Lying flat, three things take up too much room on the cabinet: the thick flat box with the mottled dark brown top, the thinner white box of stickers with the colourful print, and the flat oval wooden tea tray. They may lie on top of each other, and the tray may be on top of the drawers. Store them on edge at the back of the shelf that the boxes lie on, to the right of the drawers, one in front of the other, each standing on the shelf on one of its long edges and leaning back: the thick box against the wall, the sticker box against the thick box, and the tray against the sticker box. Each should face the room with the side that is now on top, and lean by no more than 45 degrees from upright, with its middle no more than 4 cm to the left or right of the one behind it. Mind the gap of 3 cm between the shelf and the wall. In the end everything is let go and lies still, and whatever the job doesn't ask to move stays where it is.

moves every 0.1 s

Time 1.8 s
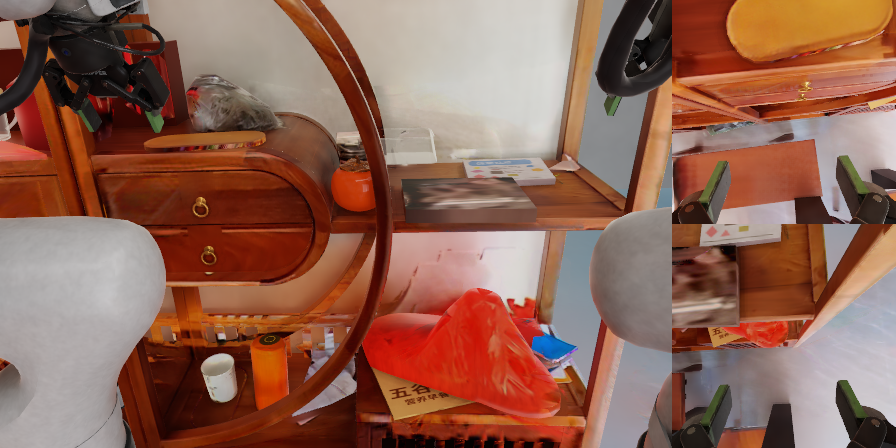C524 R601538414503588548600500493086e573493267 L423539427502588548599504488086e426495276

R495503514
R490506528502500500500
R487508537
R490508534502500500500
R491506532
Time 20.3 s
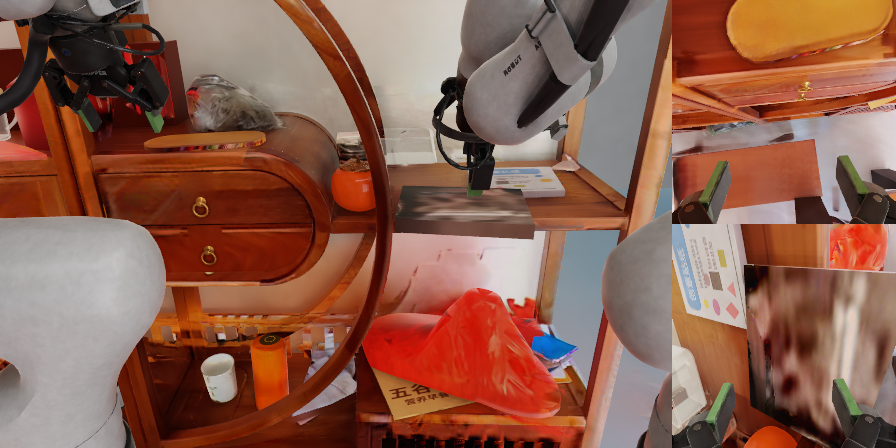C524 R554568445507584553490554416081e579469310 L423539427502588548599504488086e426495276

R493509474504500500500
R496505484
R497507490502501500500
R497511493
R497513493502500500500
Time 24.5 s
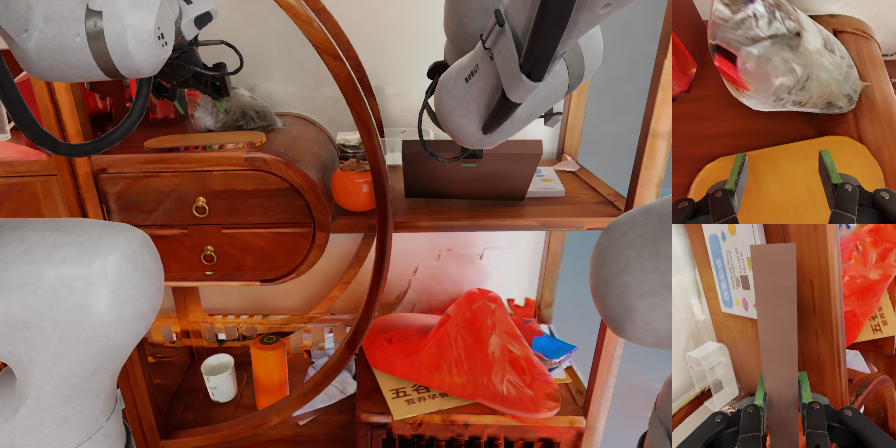C524 R552558444514576563484565425024e564475296 L438540475505570571600501493060e427470319

R500488502500500501477
R501486498500500500477
R502483498500500500477
R501486498
R500491498
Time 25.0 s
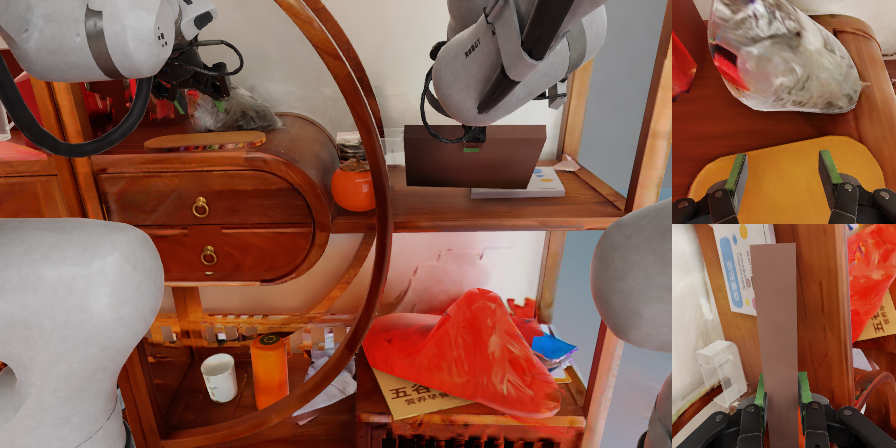C524 R552552444514576563483564425024e566475294 L438540475505570571600501493060e427470319

R501491498
R501490498
R500490499
R500491499
R500494499
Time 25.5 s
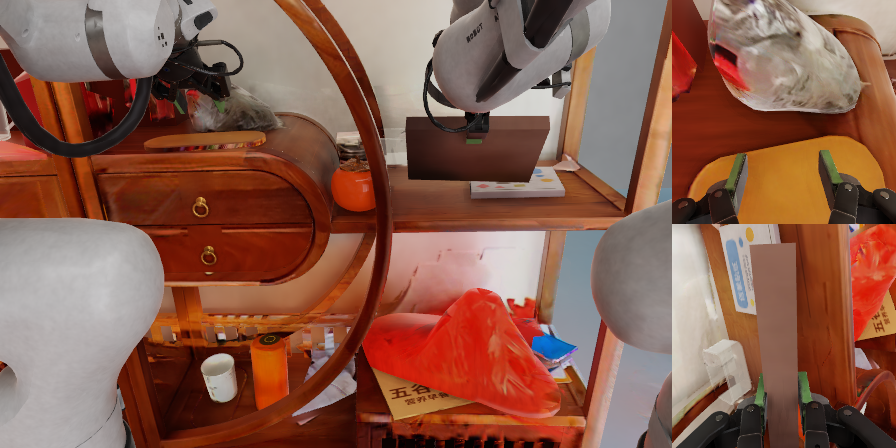C524 R553549443514576563483565425024e567476292 L438540475505570571600501493060e427470319

R500496499
R499497499
R499498500
hold
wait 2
R502496504498494497490 L501509512
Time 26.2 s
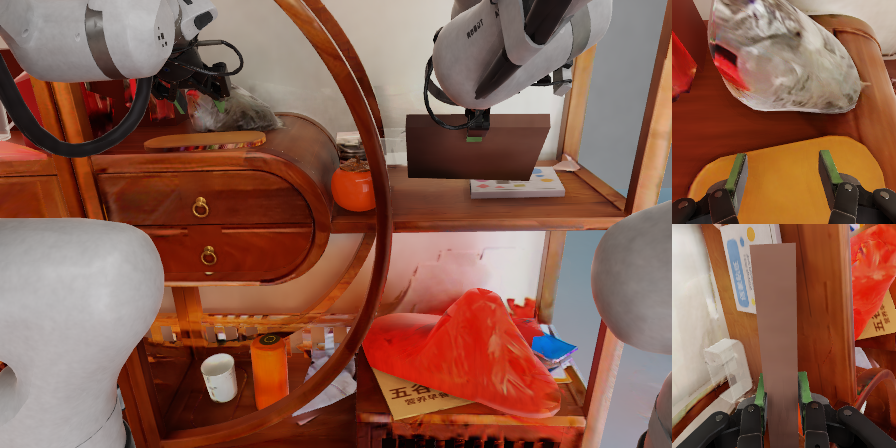C524 R553548443514577563486564425024e568476292 L438540475505570571600501493060e427470321

R504493508496488494490 L502518524
R504493509496490496490 L503517527
R504494511496488495490 L503515523
R505493511495485492490 L502513519
R507491513494484492490 L502517516
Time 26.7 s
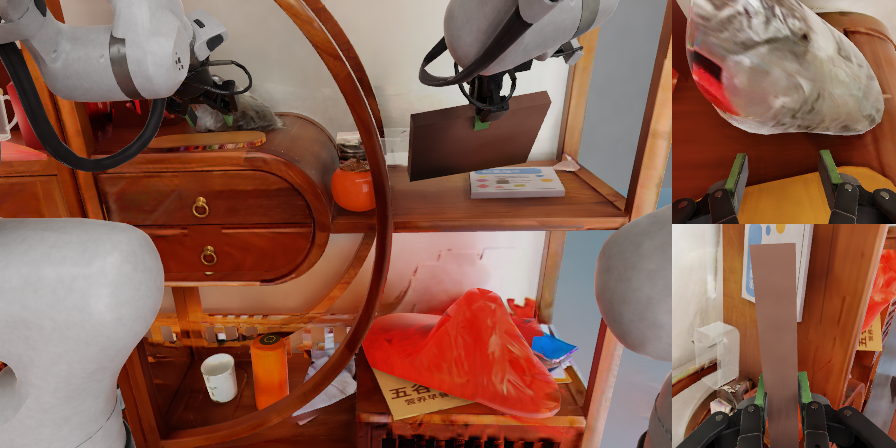C524 R556544448508580559512558419023e574473298 L438549486504571571600501493060e428468334

R506491514494484491490 L502516513
R505492513494483492490 L501507502
R507492513494484492490 L500501498
R507493514495484493490 L500499489
R505493514495483492490 L500500482
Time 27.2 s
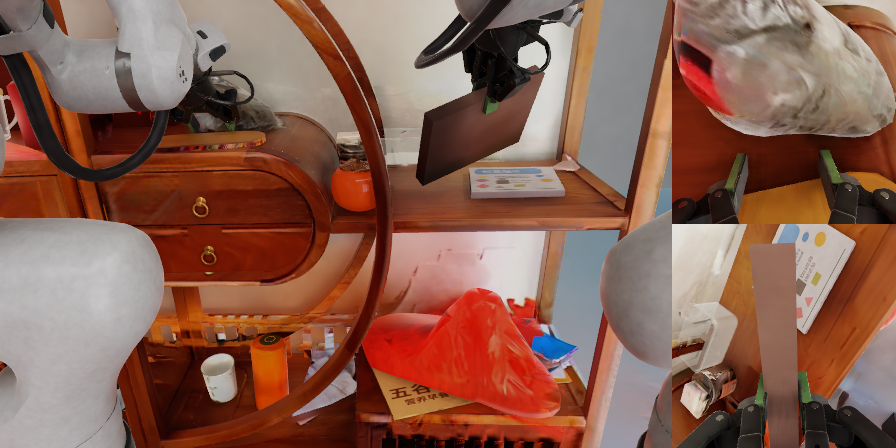C524 R560540455504585553546545424023e580470307 L438552485504570571600501493060e428468336

R505495514495483492490 L499500475
R506494514495484492490 L499501474
R506495515495484493490 L499501477
R506496514495483493490 L499501480
R506496515496483493490 L499501485
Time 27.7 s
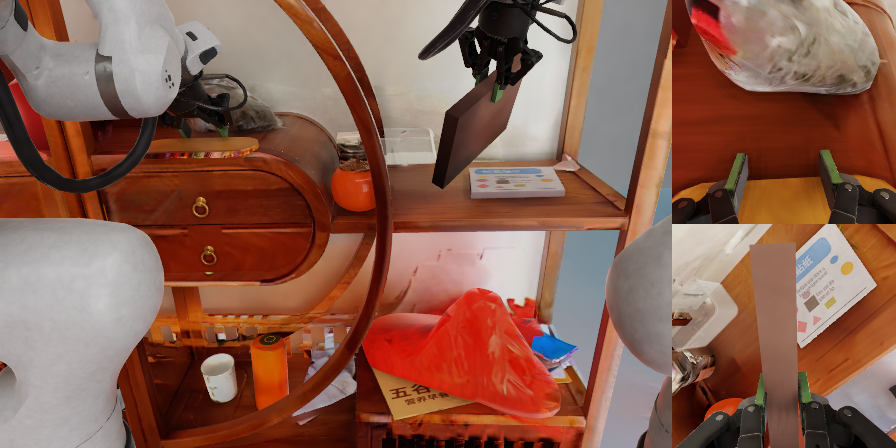C524 R563537462501589546574530440023e582469316 L438552474505570571600501493060e428469324

R507497515496483492490 L499501487
R507497515496483492490 L499486493500495495500
R506498515496484493490 L500471496499491491500
R503498510498491496490 L501476499499494494500
R503499509498490496490 L501488494498492492500
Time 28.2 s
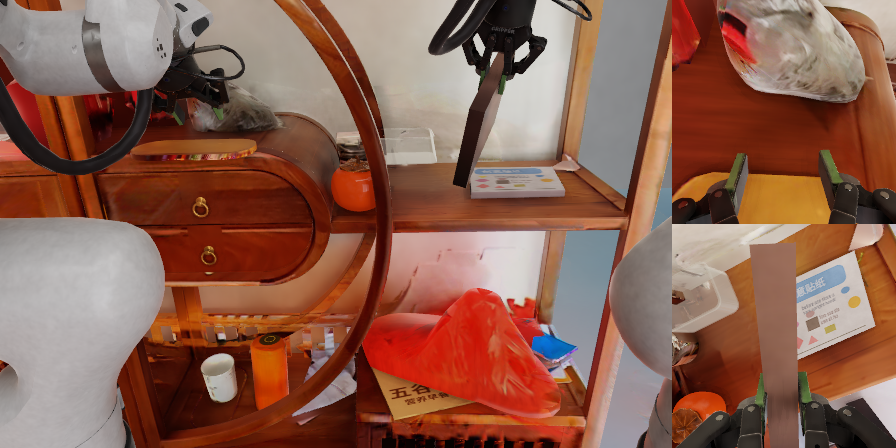C524 R566535469501591541590517461023e582468325 L437543470504570571600491503060e428471314

R505499511497485494490 L499495491499488488500
R508499516496483493490 L500490484499487487500
R508499518496483493490 L500492480498486487500
R506499516496483493490 L499496481498486487500
R507499515497483493490 L499496482499486487500
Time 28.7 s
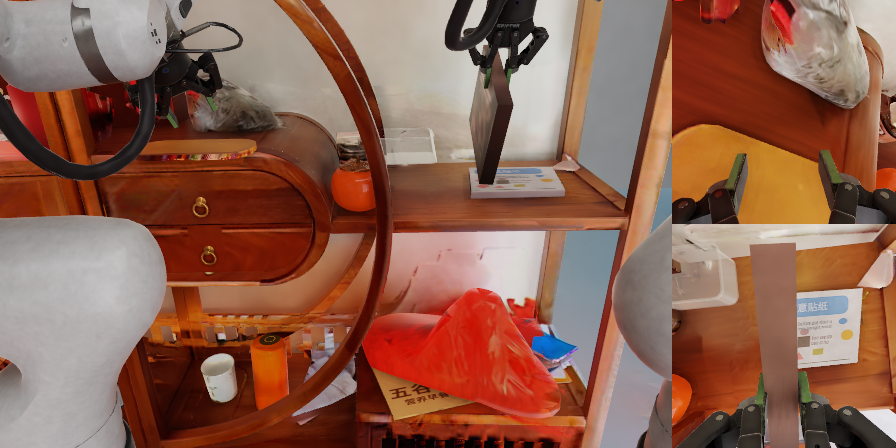C524 R570535476501594535600502491023e581468333 L436540462504571570590468528060e432475304

R507499516497483494490 L499496483499487487495
R506501515497482494490 L500497482499487487495
R508501516497482494490 L500498484499487487495
R507501516497483494490 L500500485499486487500
R507501516497483495490 L500502487498486487500
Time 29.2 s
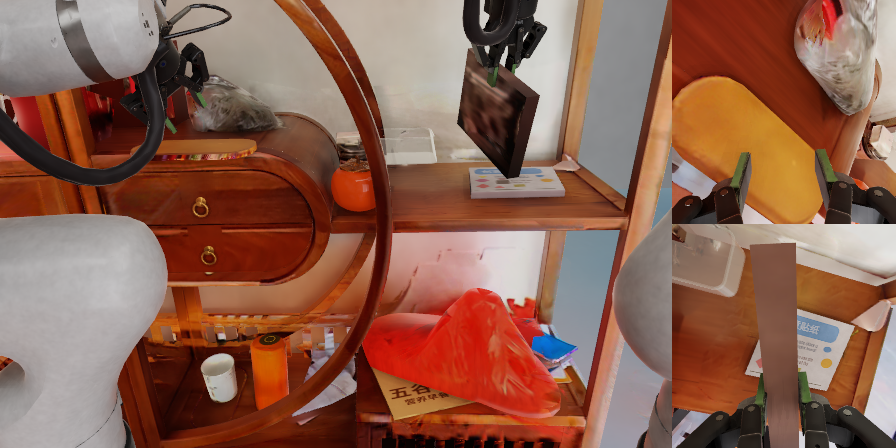C524 R574535484501595531596491525023e578470343 L435539454503572570569448550054e435480294

R507501516497482495490 L500503488498487487500
R508502516497482495490 L500504490499487487500
R508502516497483495490 L500505490499486487500
R507502517498483495490 L501507490499486487500
R508503516498482495490 L500506491499487487500
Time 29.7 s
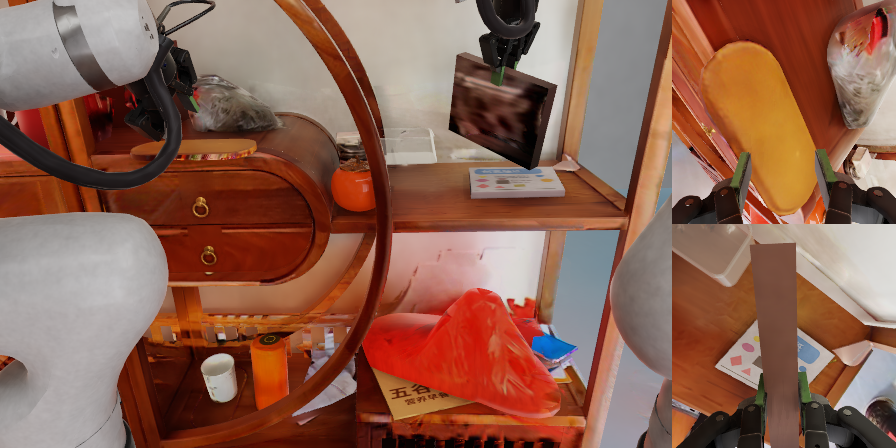C524 R578536492501596527581484557023e576473353 L435542448503573568539436566054e440485288

R507504516498482495490 L500508491499487487500
R506504516497482495490 L500509492498486487500e514508493
R504505517498482495490 L501510492499486487500e515508494
R504506516498482495490 L500510493499486487500
R503507516498482496490 L501507495500493493500
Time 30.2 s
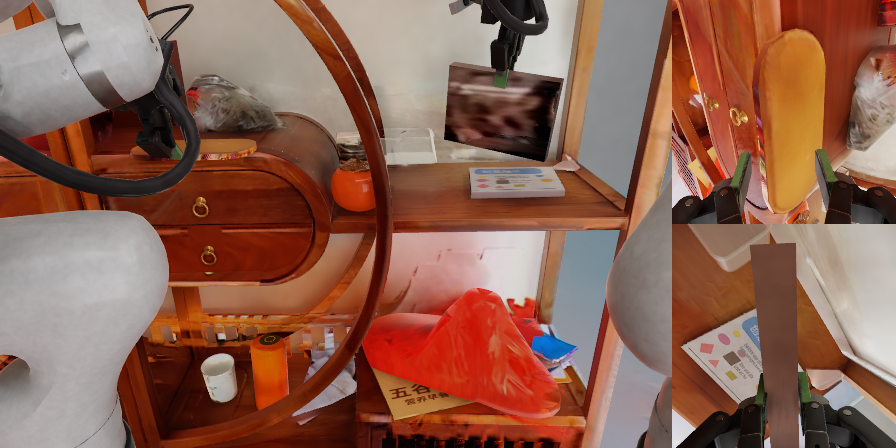C524 R581538499501597523554480581023e575477363 L434547444504574568507432573054e445489285

R502508516498482496490
R502508518498482496490 L501498501
R502510517498482496490 L501499501
R501510516498483496490 L501499501
R501510515499484496490
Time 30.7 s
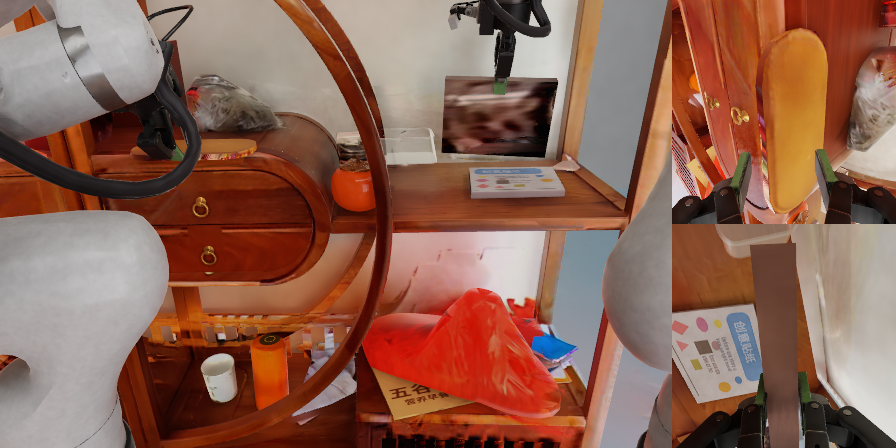C524 R581543508501598521522479595023e575482372 L434547444504573568506432573054e445489285

R501512511499487497490 Le506500502
R502514508499490498490 Le507501502
R502517505499494499490
R501518504500496499490
R500511499501498499514
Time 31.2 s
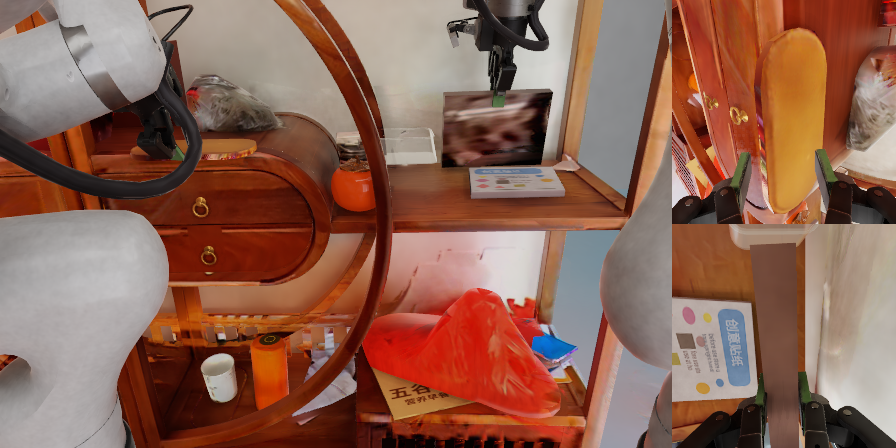C524 R581550510501598520507480598023e575485376 L435547444504573568506432573054e447489285

R500504494501500500510
R500499500503501500514
R501503510505500499506
R502509522507500499508
R503508525508500499505 Le508502501
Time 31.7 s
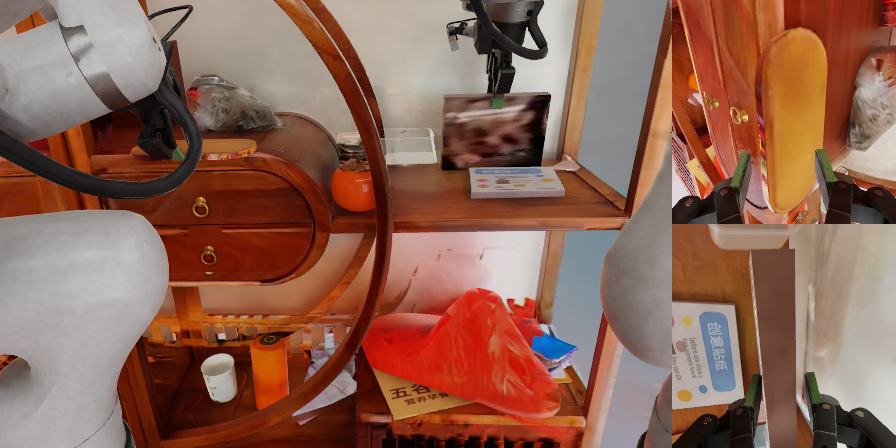C524 R582550515502596529506471596039e575485375 L435547444504573568506432573054e447489285

R503505524508501499511 Le509502501
R501505520508501499506
R501506513505500500505
R501506510505500500500
R502505510505500500500
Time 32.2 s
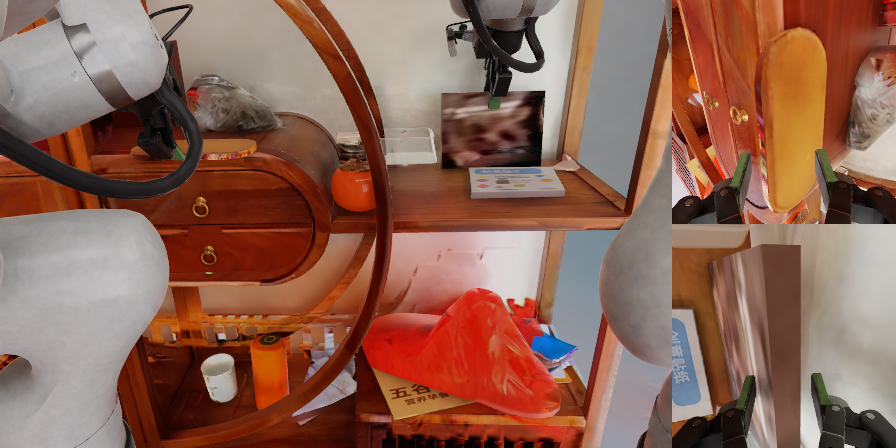C524 R582551524503591540506460591048e576486377 L435547444504573568506432573054e449490285

R500506510505500499500
R500506505
R500501502 Le508501502
R500498499 Le509502502
R500496499
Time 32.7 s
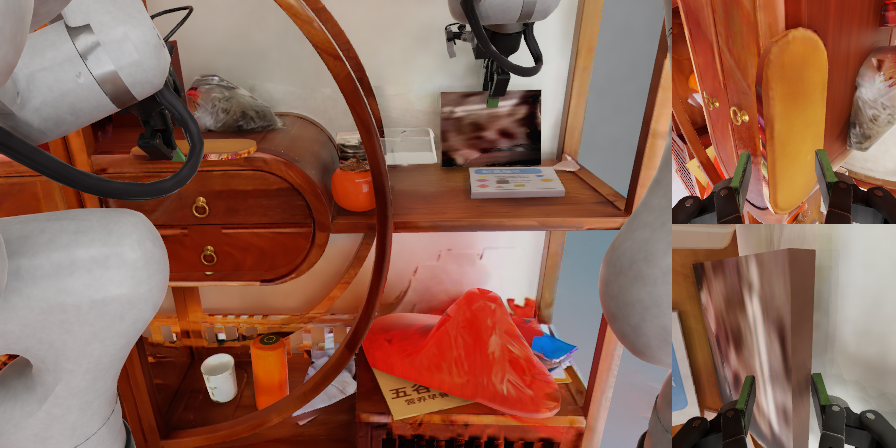C524 R582550526503590544506456590048e576486377 L434547444504573568506432573054e450490285

R501496499
R501499500
R501502499
R500504499
R500504499
R500504499
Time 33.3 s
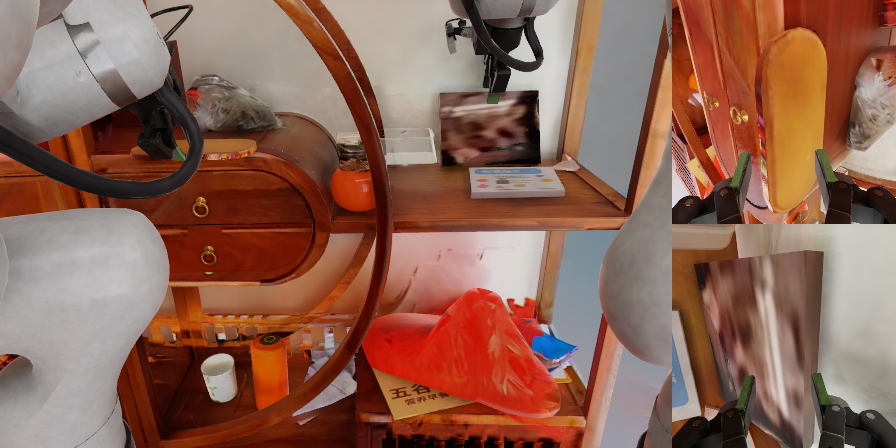C524 R582548526503590543506456590048e576486377 L435547444504573568506432573054e451490285

R500504499
R500502500
hold
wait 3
R500496486 L500508507
R500491472 L500516514502501500500
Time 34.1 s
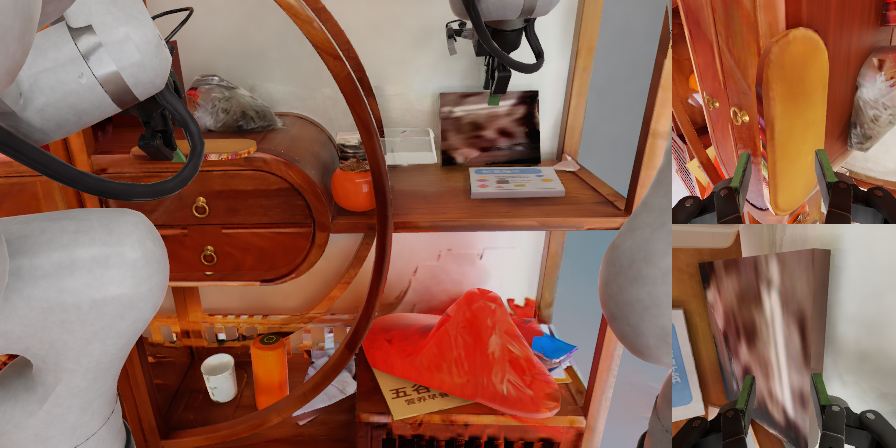C524 R582548523504590543506457590048e576485375 L434549445504573568506432573054e450489287

R499491475 L500514514
R501502476501500500487 L501512512502501499500
R503516476501500500487 L501511512502502499500
R503514475502500500491 L501513513
R503515481502500500484 L501507508e495489516
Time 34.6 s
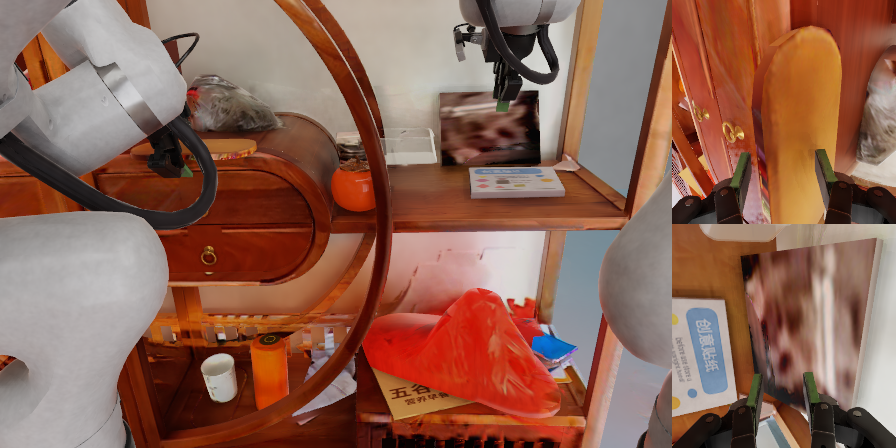C524 R583550510503589545506455589034e577477363 L434556451506571570507430571054e442479298

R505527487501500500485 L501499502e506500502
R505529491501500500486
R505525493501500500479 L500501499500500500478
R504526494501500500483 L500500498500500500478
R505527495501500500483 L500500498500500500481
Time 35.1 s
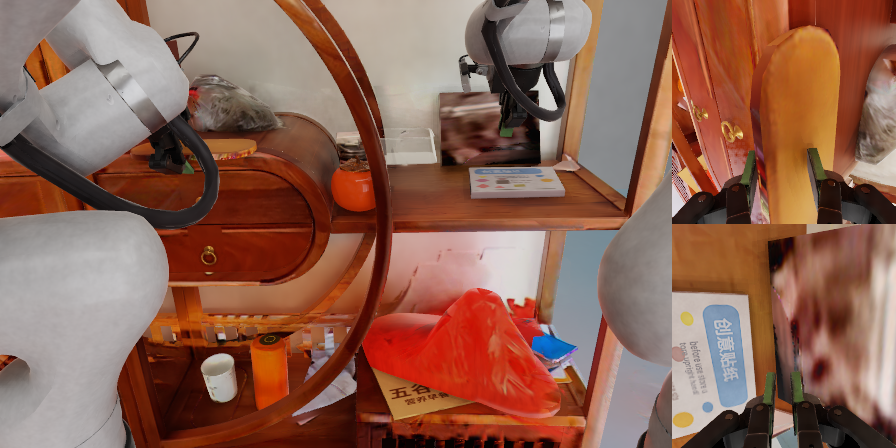C524 R586565506504589546506454589008e578477363 L434555451506571571507429570038e444480298

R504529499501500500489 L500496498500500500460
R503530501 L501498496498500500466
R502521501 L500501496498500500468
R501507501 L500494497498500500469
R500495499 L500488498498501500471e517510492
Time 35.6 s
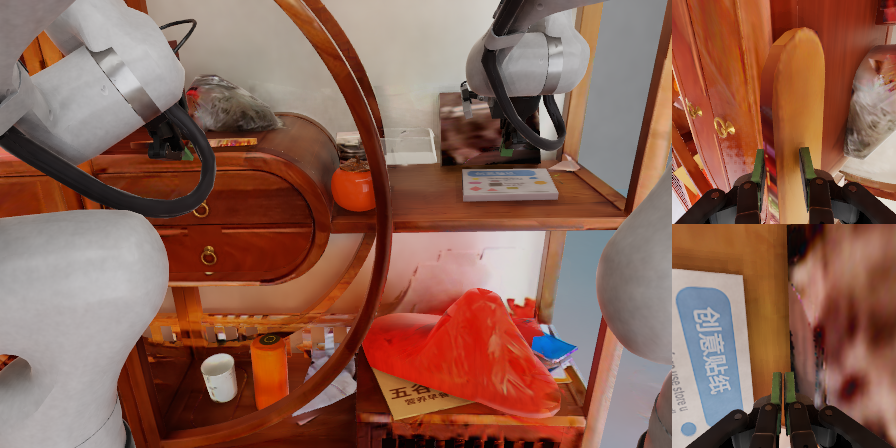C524 R587575506504588547506453588001e578479366 L435550451506570571507429570026e447482295

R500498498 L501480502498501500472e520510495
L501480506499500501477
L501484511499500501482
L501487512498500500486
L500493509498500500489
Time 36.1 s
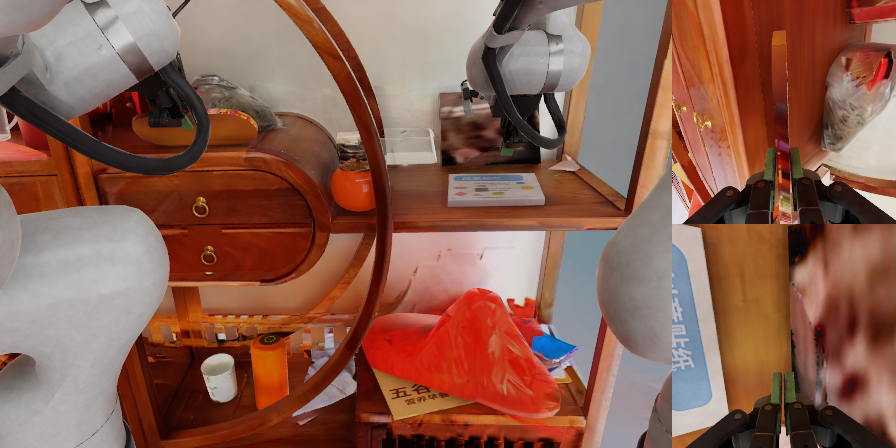C524 R587575505504589546506454588001e578478366 L435540454506571570508430571011e453484295

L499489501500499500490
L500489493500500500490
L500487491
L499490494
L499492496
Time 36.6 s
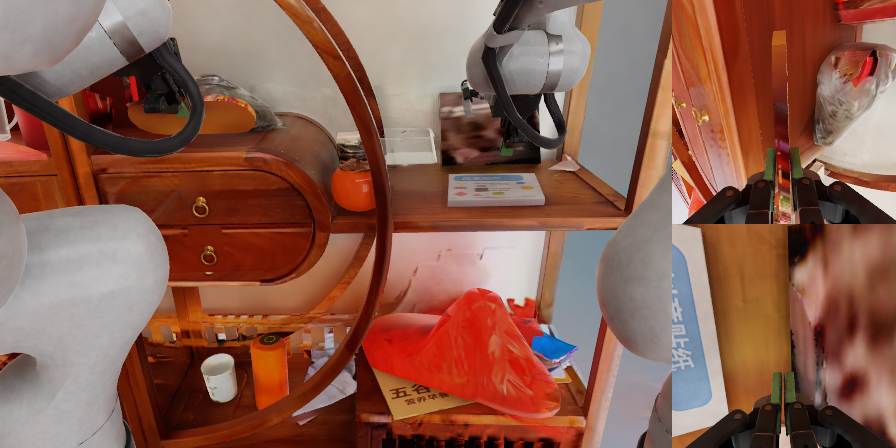C524 R587575505504589546506454588001e578478366 L435535452506571570508430571011e455486292

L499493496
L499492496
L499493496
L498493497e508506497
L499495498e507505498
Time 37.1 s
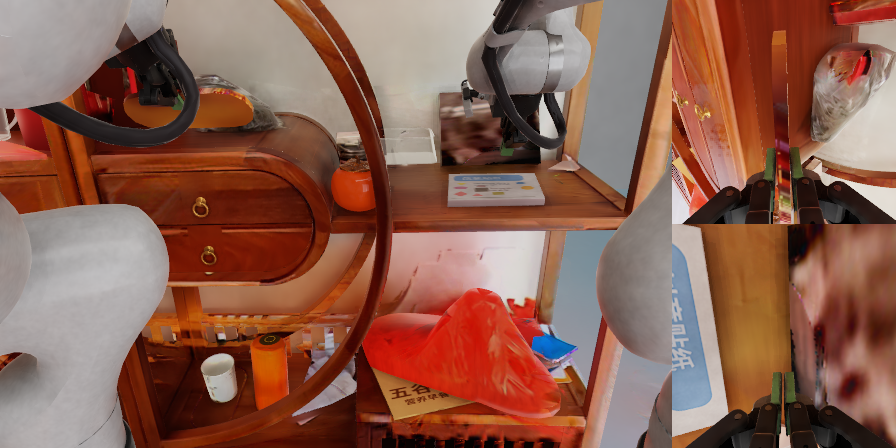C524 R587575505504589546506454588001e578479366 L435532450506571570508430571011e457489290

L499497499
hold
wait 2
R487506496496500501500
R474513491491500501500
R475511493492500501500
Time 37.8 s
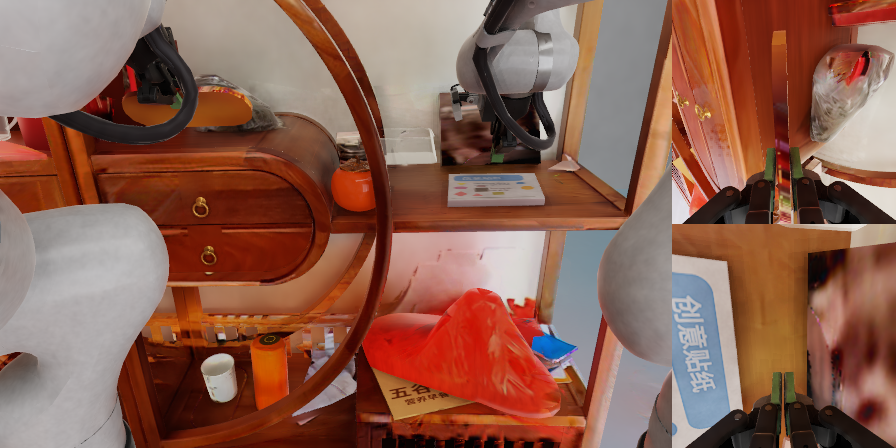C524 R580578503502592539506461592001e577479367 L435532450506571570508430571011e458489290

R484510496495501500500
R487513494495501500500
R486516495496500500500
R491514499
R501508497
